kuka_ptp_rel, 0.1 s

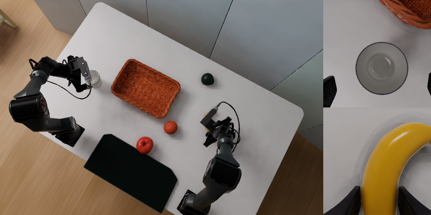R joints 9 110 -47 12 22 -80, 325 -241 23, 15 14 -98, 97 -22 11, 42. L joints 41 80 -35 -35 46 103, 233 366 127, 33 -30 -90, -66 -75 1, 99. Camera 34 -137 1391, 19 11 -98, 50 -86 0

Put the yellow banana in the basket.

R: PTP_REL {A1 -0.19, A2 -0.03, A3 0.00, A4 0.43, A5 0.10, A6 -0.61}
R: GRIP(33.3)
L: GRIP(99.6)
